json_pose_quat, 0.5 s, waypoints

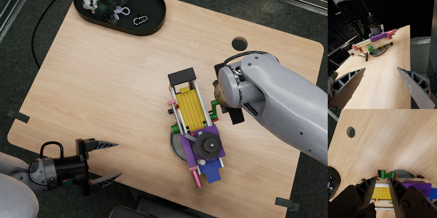R 393 -23 129, 14 10 -98, -79 -59 -17, 25. L 171 183 63, 55 -74 -39, -81 -36 -46, 77. Camera 93 23 937, 27 9 -96, 33 -95 0
{"right": {"position": [0.393, -0.023, 0.129], "rotation": [0.076, -0.890, 0.447, -0.042], "gripper": 0.025}, "left": {"position": [0.171, 0.183, 0.063], "rotation": [0.109, 0.623, -0.556, 0.540], "gripper": 0.077}}

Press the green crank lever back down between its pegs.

{"right": {"position": [0.396, -0.021, 0.108], "gripper": 0.024}, "left": {"position": [0.170, 0.183, 0.063], "rotation": [0.109, 0.624, -0.555, 0.540], "gripper": 0.078}}
